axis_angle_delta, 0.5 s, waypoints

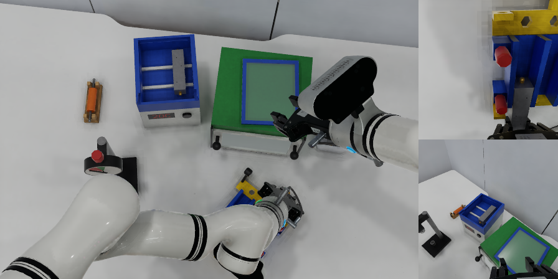R 426 -82 271, 42 49 -76, 76 -65 0, 33. L 347 -118 28, 42 -27 -86, 54 84 0, 22. Camera 115 3 1025, 31 4 -95, 12 -99 0

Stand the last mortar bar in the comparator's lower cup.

right position: 0.0 0.0 0.0; gripper: 3.3
left position: -0.1 0.4 4.4; rotation: 0.45 -0.21 -0.87 3.0; gripper: 0.0
